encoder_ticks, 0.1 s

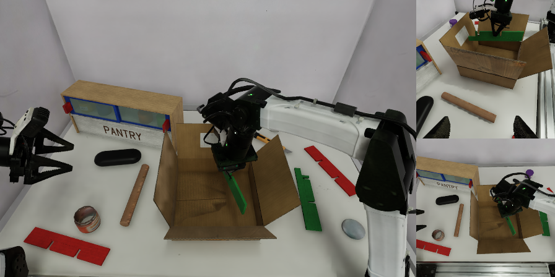R joints 51 114 105 -70 4 32, 275 -72 151, 17 11 -98, -32 94 5, 5. L joints 12 58 59 -75 64 73, 191 285 275, 31 -85 -42, -94 -34 -2, 63. Camera -183 -18 678, 74 0 -67, 2 -100 2
2628,3347,3242,1256,2092,2415,5,2186,2706,2721,1190,2778,2879,63

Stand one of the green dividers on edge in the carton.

2624,3353,3195,1292,2100,2427,0,2186,2706,2721,1190,2778,2879,64
